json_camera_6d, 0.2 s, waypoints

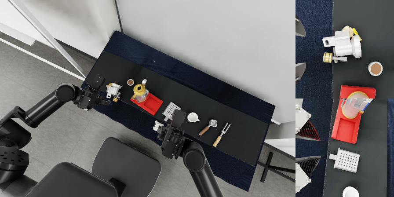R 88 147 971, -1 -9 100, 93 37 5, 37. L -266 8 1070, 12 4 99, 90 41 -13, 50. Camera 1174, -1 -25 -97
{"right": {"position": [0.088, 0.147, 0.971], "rotation": [0.371, -0.925, -0.078, 0.929, 0.368, 0.045], "gripper": 0.037}, "left": {"position": [-0.266, 0.008, 1.070], "rotation": [0.414, -0.910, -0.014, 0.902, 0.412, -0.126], "gripper": 0.050}}

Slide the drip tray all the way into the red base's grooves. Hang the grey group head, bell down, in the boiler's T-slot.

{"right": {"position": [0.089, 0.146, 0.975], "rotation": [0.376, -0.924, -0.075, 0.927, 0.374, 0.034], "gripper": 0.036}, "left": {"position": [-0.265, 0.005, 1.072], "rotation": [0.409, -0.912, -0.010, 0.906, 0.408, -0.117], "gripper": 0.082}}
